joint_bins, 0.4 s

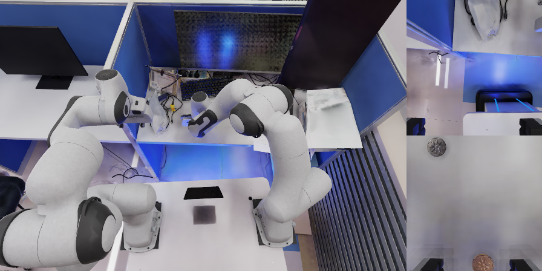R joints 29 39 5 -117 -8 157 86, 487 27 29, 3 1 -100, 0 -100 -1, 53. L joints 1 -40 -1 -157 0 115 46, 319 314 327, -5 0 -100, 0 -100 0, 78. Camera -186 16 1115, 49 -1 -87, -3 -100 -1

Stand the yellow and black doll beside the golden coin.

137 132 126 160 123 118 128 171 128 128 128 128 128 128 128 254
